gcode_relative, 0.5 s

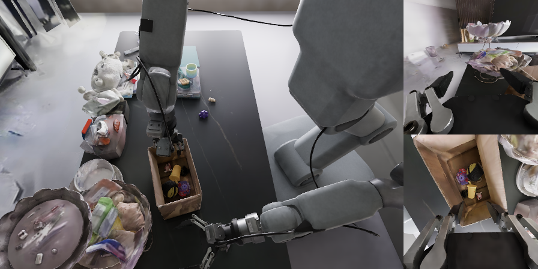R 464 -86 181, 2 2 -100, 91 -41 1, 56. L 535 208 180, 95 -15 -26, -14 -99 3, 100. Camera 502 323 894, -20 -52 -83, -94 35 0

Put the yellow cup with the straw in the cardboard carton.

T1 G91 G1 X-26.2 Y-7.5 Z42.4 A4.6 B-2.1 C0.2 S85.1
T2 G91 G1 X0.0 Y0.0 Z0.0 A0.0 B0.0 C0.0 S100.4
